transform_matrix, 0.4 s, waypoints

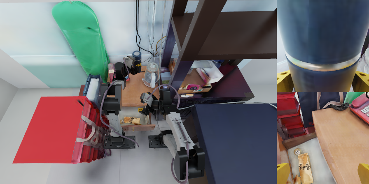R 221 -3 513, 36 78 -52, 93 -36 9, 83. L 533 33 557, 77 -64 -7, -64 -77 2, 66. Camera -95 24 1236, 48 0 -88, -1 -100 0
right matrix: 0.115 0.927 0.356 0.221 0.516 -0.362 0.776 -0.003 0.849 0.094 -0.520 0.513; gripper: 0.083
left matrix: 0.063 -0.638 0.768 0.533 -0.029 -0.770 -0.637 0.033 0.998 0.018 -0.067 0.557; gripper: 0.066

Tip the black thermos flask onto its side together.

right matrix: 0.051 0.978 0.203 0.259 0.117 -0.208 0.971 0.041 0.992 -0.026 -0.125 0.541; gripper: 0.090
left matrix: 0.063 -0.638 0.768 0.464 -0.032 -0.770 -0.637 0.071 0.997 0.016 -0.069 0.578; gripper: 0.063
